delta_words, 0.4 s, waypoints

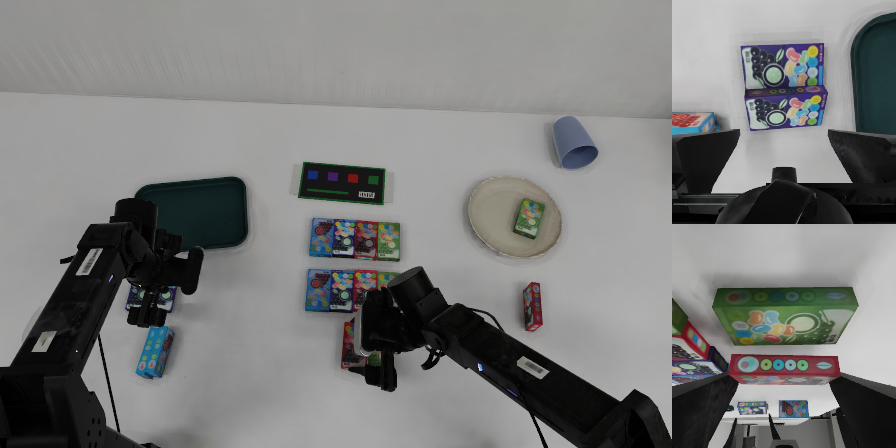R 46 847 215, -64 76 2, -5 -2 -100, 81. L -304 835 317, -1 99 12, 8 -11 99, 87. Camera 883, 1 88 48, 100 -1 0

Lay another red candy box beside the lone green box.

R left 16 up 3 near 1 tipaway 1 tipleft 5 close 6 L left 4 down 1 near 3 tipleft 2 open 1
